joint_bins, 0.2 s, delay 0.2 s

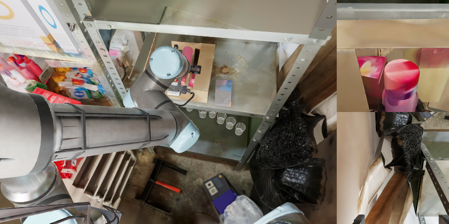R joints 44 -126 110 -94 -71 -41, 375 -373 421, 47 0 -88, 1 100 0, 88. L joints 49 -73 125 -172 -67 327, 591 115 103, 61 1 -80, 1 100 2, 35. Camera 66 -5 744, 46 19 -87, 21 -97 -10

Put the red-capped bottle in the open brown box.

128 128 128 128 128 128 255 130 135 124 134 123 128 0
